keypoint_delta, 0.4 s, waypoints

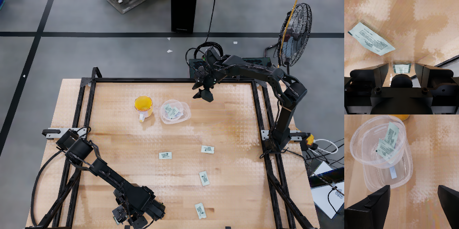R 107 913 537, -61 78 -13, -2 16 99, 49. L -196 1027 18, -43 85 -31, 58 0 -81, 52. Camera 1039, 0 91 42, 100 0 0

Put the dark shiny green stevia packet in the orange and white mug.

R500500501500498494500500503 L500497500484501520514501480
